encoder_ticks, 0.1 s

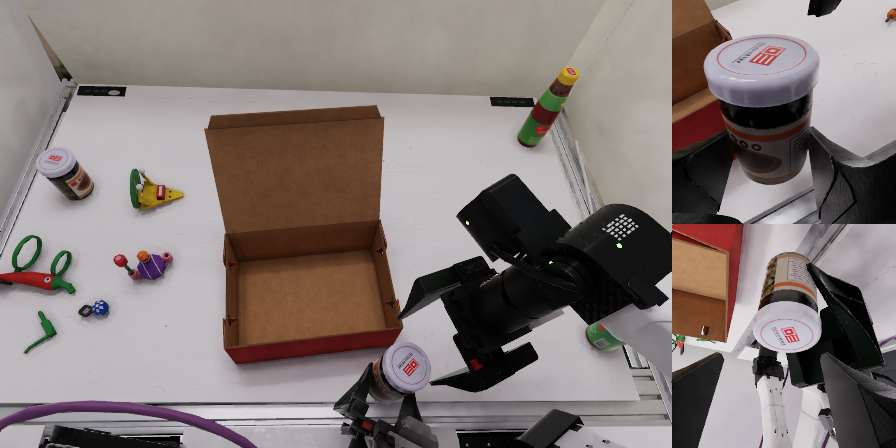R joints 33 67 68 -82 -16 100, 128 -129 194, -3 29 -96, -92 -39 -9, 81. L joints -100 116 43 74 -74 11, 100 -95 102, 90 -43 0, -42 -89 -18, 60. Camera -1 5 702, 51 -4 -86, -2 -100 4
2420,2815,2819,1113,1869,3187,81,910,3363,2535,2891,1203,2174,60

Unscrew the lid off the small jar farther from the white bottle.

2459,2818,2821,1098,1881,3260,82,916,3387,2523,2918,1212,2168,18
